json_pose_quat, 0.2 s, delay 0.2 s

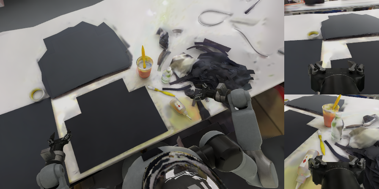R 325 -422 110, 65 35 -68, 48 -88 1, 88. L 422 407 113, 80 -6 -59, -9 -100 -3, 83. Camera 99 31 1056, 33 -15 -93, -42 -91 0
{"right": {"position": [0.325, -0.422, 0.110], "rotation": [0.093, -0.886, -0.229, -0.392], "gripper": 0.088}, "left": {"position": [0.422, 0.407, 0.113], "rotation": [0.010, 0.891, -0.048, 0.452], "gripper": 0.083}}

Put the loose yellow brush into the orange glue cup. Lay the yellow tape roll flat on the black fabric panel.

{"right": {"position": [0.337, -0.400, 0.103], "rotation": [0.098, -0.889, -0.258, -0.366], "gripper": 0.078}, "left": {"position": [0.476, 0.437, 0.102], "rotation": [-0.007, 0.897, -0.012, 0.442], "gripper": 0.072}}
